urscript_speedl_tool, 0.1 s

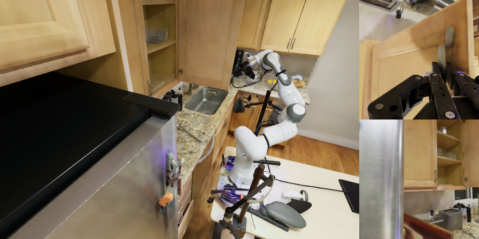R 371 486 1287, -88 44 -16, 17 -1 -99, 11. Camera 1083, 0 57 82, 100 0 0

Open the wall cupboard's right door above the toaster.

speedl(in_tool([0.008, -0.030, -0.014, -0.03, 0.02, -0.03]), a=5)
rq_move(255)
